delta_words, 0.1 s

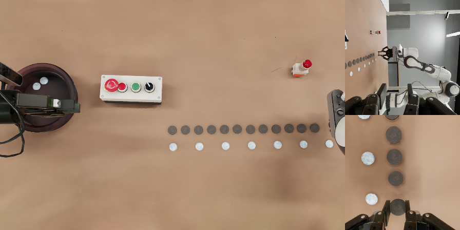R 501 855 132, 0 100 0, -2 0 100, 28. L -208 632 136, 100 0 1, 0 -100 -1, 38. Camera 892, 2 98 18, 100 -2 0

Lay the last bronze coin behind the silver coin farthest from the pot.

R left 1 down 3 near 4 tipaway 0 close 28 L right 0 tipaway 0 open 1
